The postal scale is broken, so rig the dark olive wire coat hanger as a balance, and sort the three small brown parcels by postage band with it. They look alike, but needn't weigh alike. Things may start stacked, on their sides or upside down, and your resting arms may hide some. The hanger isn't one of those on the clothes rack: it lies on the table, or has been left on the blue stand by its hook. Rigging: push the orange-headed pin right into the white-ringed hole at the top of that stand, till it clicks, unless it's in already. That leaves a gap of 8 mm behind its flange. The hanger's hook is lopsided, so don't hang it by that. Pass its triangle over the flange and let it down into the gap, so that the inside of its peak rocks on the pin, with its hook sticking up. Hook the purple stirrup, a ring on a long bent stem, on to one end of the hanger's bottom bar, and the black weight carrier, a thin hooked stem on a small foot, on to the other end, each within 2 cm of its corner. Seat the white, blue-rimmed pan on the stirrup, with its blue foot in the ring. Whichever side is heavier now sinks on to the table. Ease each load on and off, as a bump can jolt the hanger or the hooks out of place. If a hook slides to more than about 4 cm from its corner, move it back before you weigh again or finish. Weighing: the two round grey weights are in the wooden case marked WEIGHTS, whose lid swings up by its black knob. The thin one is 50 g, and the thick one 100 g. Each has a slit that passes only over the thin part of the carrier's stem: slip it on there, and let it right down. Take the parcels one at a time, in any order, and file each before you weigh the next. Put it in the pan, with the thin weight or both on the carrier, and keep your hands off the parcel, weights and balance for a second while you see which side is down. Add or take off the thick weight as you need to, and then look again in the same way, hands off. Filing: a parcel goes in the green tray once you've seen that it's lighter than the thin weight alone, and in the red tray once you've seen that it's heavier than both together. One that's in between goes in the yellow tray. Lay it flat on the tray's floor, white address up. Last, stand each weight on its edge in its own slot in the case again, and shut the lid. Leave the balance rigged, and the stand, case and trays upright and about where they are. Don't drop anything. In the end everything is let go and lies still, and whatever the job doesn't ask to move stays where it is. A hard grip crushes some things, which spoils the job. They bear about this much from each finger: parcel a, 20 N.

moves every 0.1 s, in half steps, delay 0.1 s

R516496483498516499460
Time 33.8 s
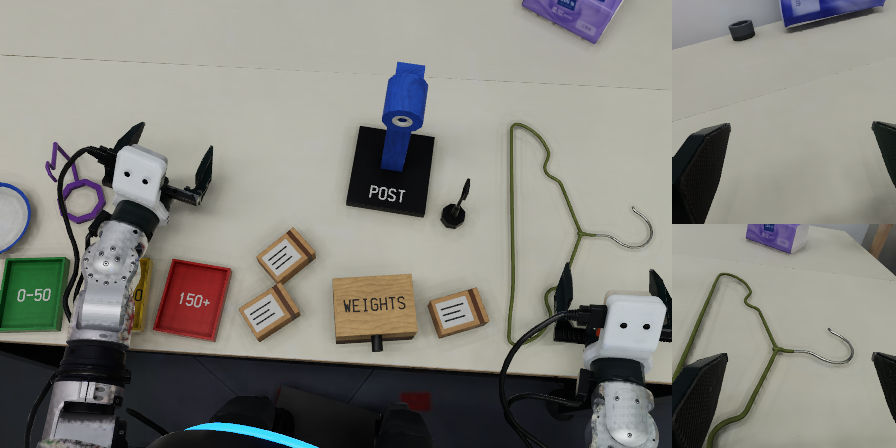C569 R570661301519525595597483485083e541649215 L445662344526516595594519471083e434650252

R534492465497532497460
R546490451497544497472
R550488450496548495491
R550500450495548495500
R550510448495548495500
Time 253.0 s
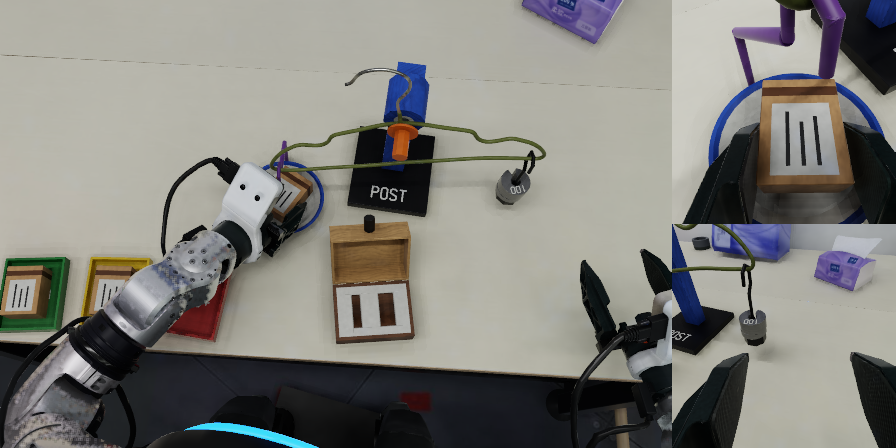C569 R564645299483521596598499518059e569606220 L480672329548551571582503442044e428644261

L500498500500500500492
L500498500500500500495
L500498500500500500495
L500498500500500500506
hold
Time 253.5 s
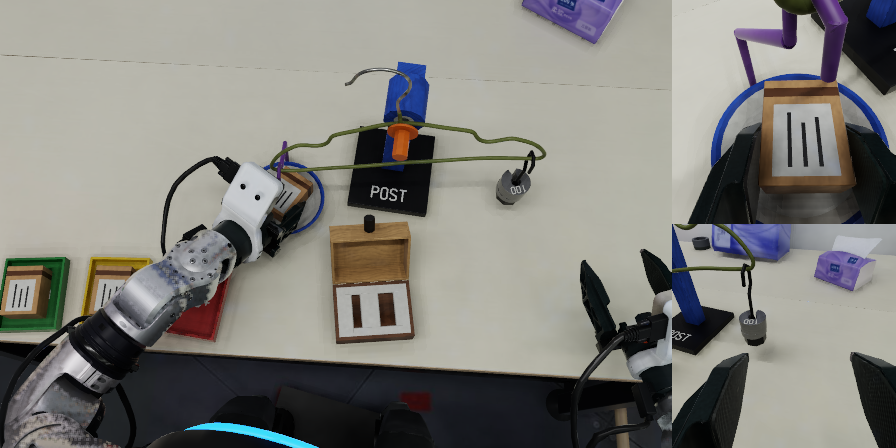C569 R564645299483521596598499518059e569606220 L480672329548552571582503442042e428644261

hold
hold
L492490502
L484480502
L478472504
L478472504
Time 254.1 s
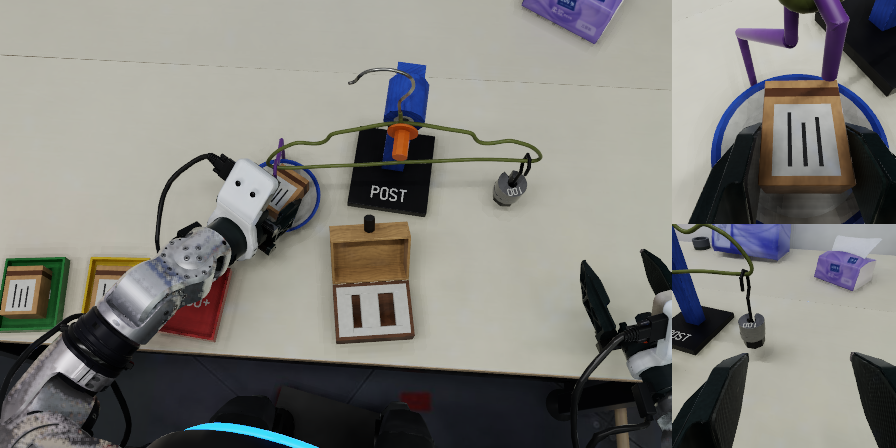C569 R564645299483521596598499518059e569606220 L478670329548552571582503442042e427643262

L480474502
L480472502
L482470501
L482470503
L487462504
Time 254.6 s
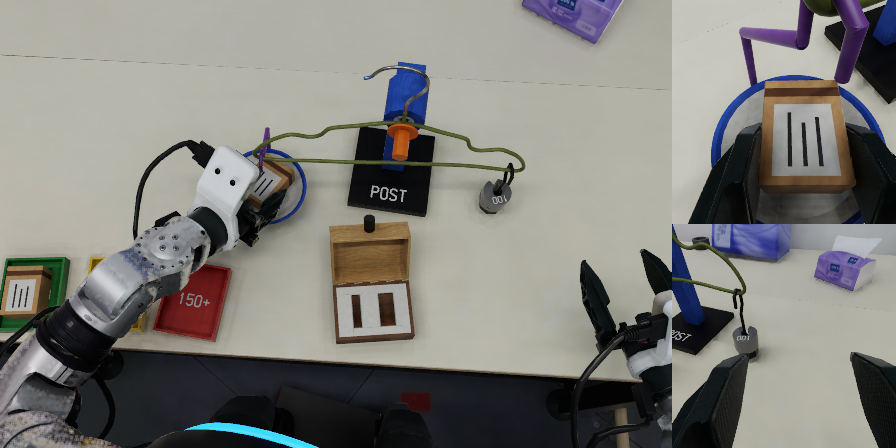C569 R564645299483521596598499518059e569606220 L474664329548552571581503442042e424640262

L493452504
L497462503
L499478502
L485490477
L474492453
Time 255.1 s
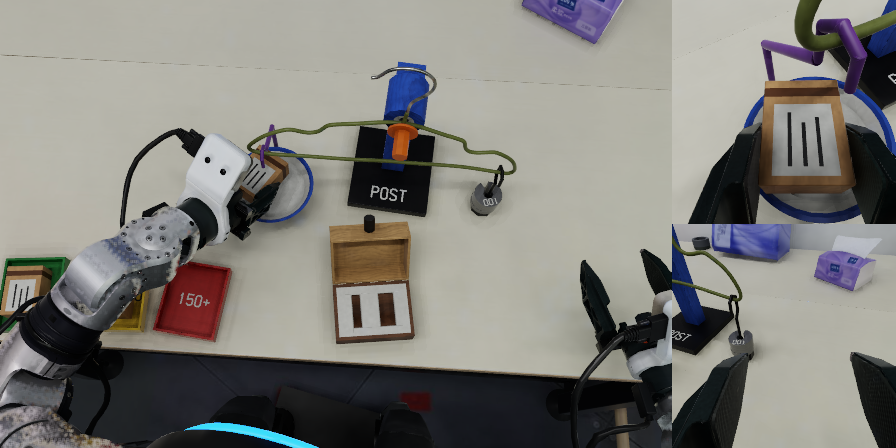C569 R564645299483521596598499518059e569606220 L473659329548553570581503442042e422638264

L467488435
L471478435507500496500
L470482438509494495500
L469488442507490496500
L467500449507478496500
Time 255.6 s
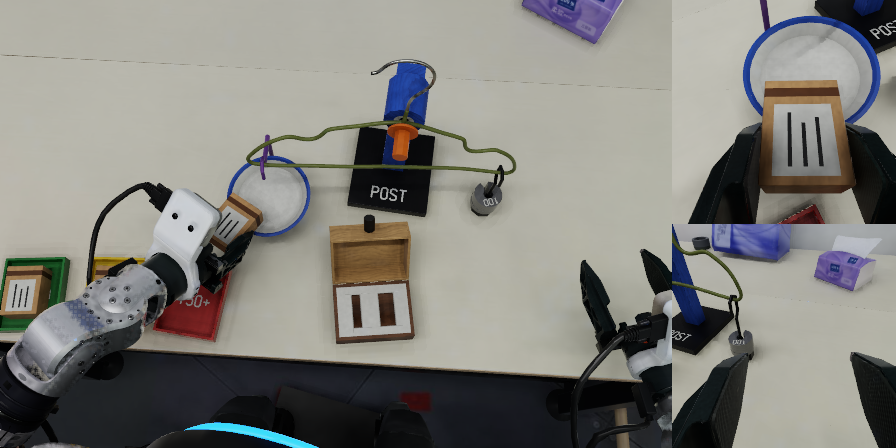C569 R564645299483521596598499518059e569606220 L465661313547555569582501443042e415637248

L459510460508466500500
L460516463508462500500
L466516470507466502500
L474514474504472501500
L485506485504482501500
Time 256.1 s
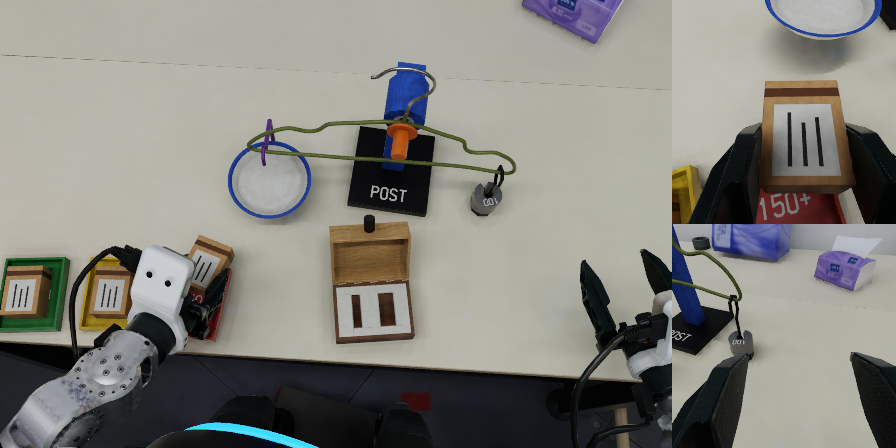C569 R564645299483521596598499518059e569606220 L457665303530554579593501464042e416637231

L487506485504486501500
L489508484502488499500
L488510480502486499500e500488477
L489508484502488499500e498488484
L492508486500490500500
